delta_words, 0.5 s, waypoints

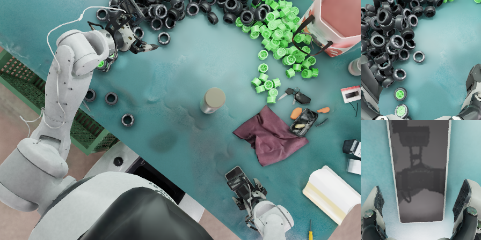R 247 1198 -204, -17 95 26, 83 0 56, 102. L -108 950 335, 66 59 47, 58 0 -82, 120. Camera 1212, 0 100 5, 100 0 0

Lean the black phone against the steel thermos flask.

R left 1 down 12 away 1 tipaway 0 close 1
